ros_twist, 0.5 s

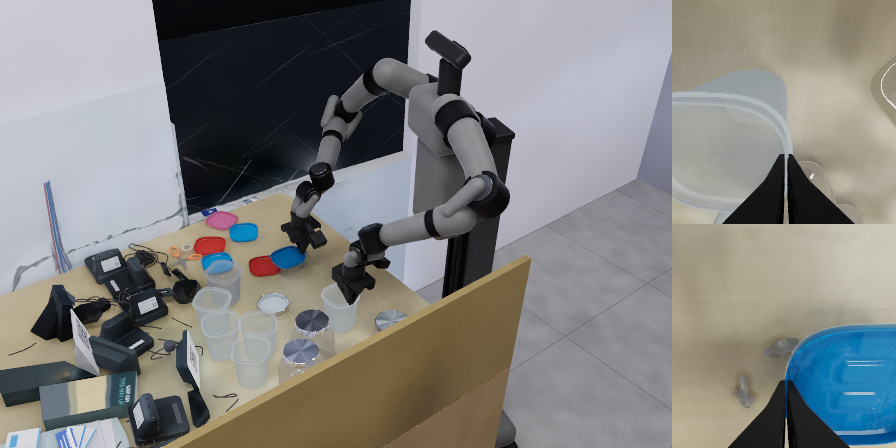R 361 -114 62, -1 0 -100, 97 24 -1, 1. L 328 200 110, 3 -6 -100, -32 94 -7, 2. Camera 846 1494 1302, -29 -77 -56, -94 35 0

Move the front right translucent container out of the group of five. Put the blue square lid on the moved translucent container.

right_twist: {linear: {x: -0.026, y: 0.017, z: 0.114}, angular: {x: 0.70, y: 0.41, z: -0.20}}
right_gripper: {position: 0.000}
left_twist: {linear: {x: 0.001, y: 0.002, z: 0.017}, angular: {x: 0.00, y: 0.00, z: 0.00}}
left_gripper: {position: 0.024}
